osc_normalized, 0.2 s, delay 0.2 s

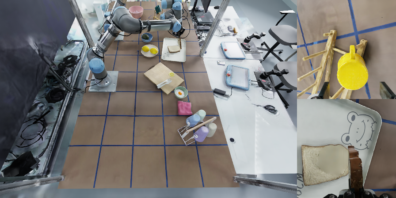R 749 91 160, 27 5 -96, 95 15 27, 9. L 709 435 148, 0 51 -86, -21 -84 -50, 78. Camera 423 -1126 1010, 1 49 -87, 100 0 1

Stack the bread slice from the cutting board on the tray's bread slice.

[0.001, 0.004, -0.001, 0.000, 0.000, 0.000, 0.82, 0.000, 0.000, 0.000, 0.000, 0.000, 0.000, -0.77]
